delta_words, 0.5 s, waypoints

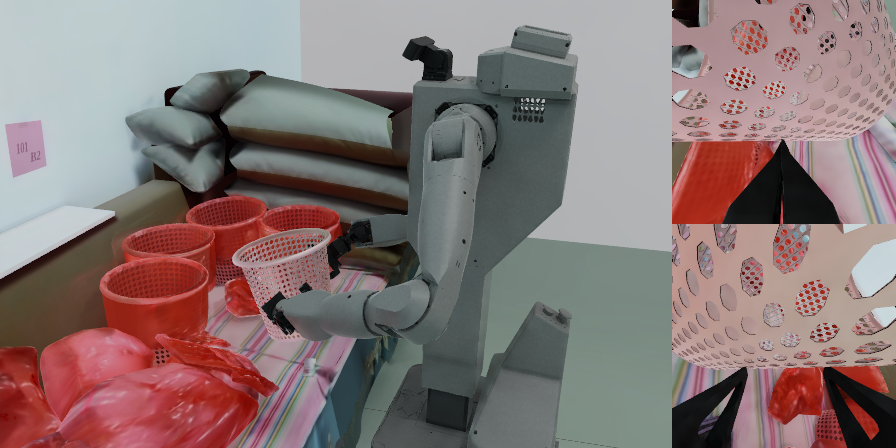R -87 814 1799, -75 40 -52, -61 -72 33, 89. L -164 831 1554, -24 41 88, 64 75 -17, 0. Camera 1016, 0 34 94, 100 0 0

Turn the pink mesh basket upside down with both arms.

R right 4 up 1 near 10 ccw 1 L right 10 up 2 away 7 tipaway 1 cw 1
